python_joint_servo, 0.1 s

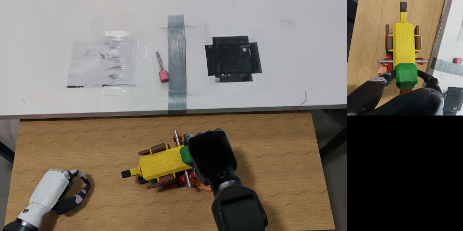R joints -22 -4 27 -36 -88 19 67, 395 -42 117, 24 25 -94, 90 30 31, 37, tips 0 99 171, 1 154 187, -13 98 116, -31 103 119, -51 105 116. L joints -2 49 -38 -1 14 -9 26, 358 202 -25, 27 -88 -39, 88 7 46, 0, tips 37 100 170, 37 122 179, 37 94 119, 53 96 115, 70 102 112. Camera 126 -17 905, 42 2 -91, 4 -100 0
right.servo_j([-0.385, -0.076, 0.470, -0.636, -1.536, 0.331, 1.171])
right.gripper.move(0.037)
right.move_thumb(0.000, 0.099, 0.171)
right.move_index(0.001, 0.154, 0.187)
right.move_middle(-0.013, 0.098, 0.116)
right.move_ring(-0.031, 0.103, 0.119)
right.move_little(-0.051, 0.105, 0.116)
left.servo_j([-0.031, 0.850, -0.656, -0.010, 0.253, -0.150, 0.453])
left.gripper.move(0.000)
left.move_thumb(0.037, 0.100, 0.170)
left.move_index(0.037, 0.122, 0.179)
left.move_middle(0.037, 0.094, 0.119)
left.move_ring(0.053, 0.096, 0.115)
left.move_little(0.070, 0.102, 0.112)

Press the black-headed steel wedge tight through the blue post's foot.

right.servo_j([-0.366, -0.002, 0.497, -0.623, -1.593, 0.323, 1.174])
right.gripper.move(0.000)
left.move_thumb(0.037, 0.099, 0.170)
left.move_index(0.037, 0.123, 0.179)
left.move_little(0.070, 0.102, 0.111)
